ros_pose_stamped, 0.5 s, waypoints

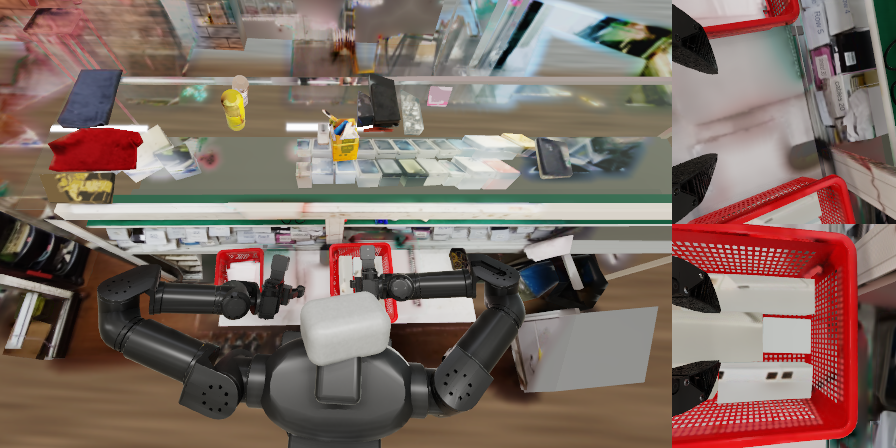R 319 -83 110, 26 2 -97, 8 -100 0, 45. L 288 189 163, 42 -7 -91, -17 -99 0, 79. Camera 51 7 1280, 40 2 -92, 6 -100 0
right_pose: {position: {x: 0.3190, y: -0.0829, z: 0.1096}, orientation: {x: -0.991, y: -0.042, z: -0.130, w: 0.004}}
right_gripper: {position: 0.0454}
left_pose: {position: {x: 0.2883, y: 0.1891, z: 0.1635}, orientation: {x: 0.973, y: -0.083, z: 0.215, w: 0.019}}
left_gripper: {position: 0.0790}

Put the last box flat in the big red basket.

right_pose: {position: {x: 0.3177, y: -0.0851, z: 0.0682}, orientation: {x: -0.991, y: -0.042, z: -0.129, w: 0.007}}
right_gripper: {position: 0.0000}
left_gripper: {position: 0.0793}
